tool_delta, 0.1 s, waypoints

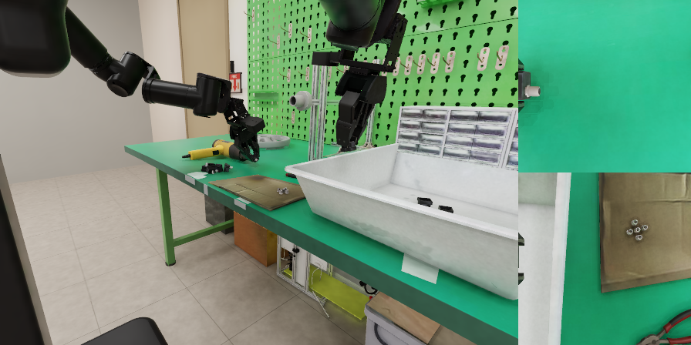R 198 91 597, -13 98 16, 76 0 65, 22. L -23 217 1001, 35 89 30, -73 46 -51, 26. Camera 255, 0 27 96, 100 0 0

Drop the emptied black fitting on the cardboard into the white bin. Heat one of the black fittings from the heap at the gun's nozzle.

R446511488499504504478 L502498499500501502474
